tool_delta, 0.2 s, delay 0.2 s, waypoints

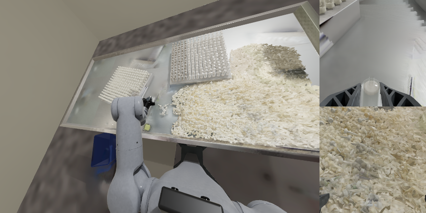R 492 519 6, -33 59 74, 92 1 40, 82. L -318 680 379, 11 43 89, 99 0 -13, 17. Camera 725, -30 88 36, 95 32 0

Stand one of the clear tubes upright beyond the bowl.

L500500500500500498517
